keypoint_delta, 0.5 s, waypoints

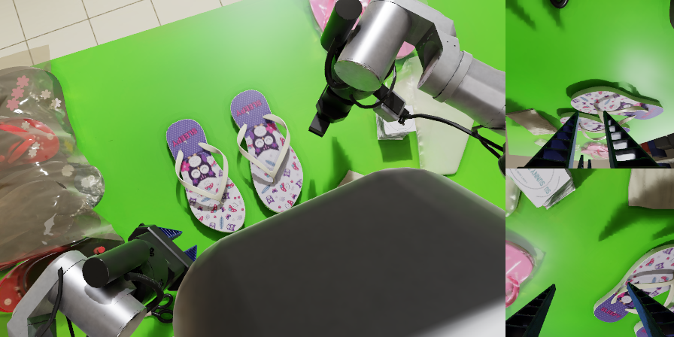R 144 845 299, 0 100 0, -47 -1 -88, 96. L -120 838 44, 24 94 26, -74 0 67, 35. Camera 939, 0 98 21, 100 0 0

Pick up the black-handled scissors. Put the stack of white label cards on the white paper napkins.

R636500490441499510562500492 L428510395527506476483506437
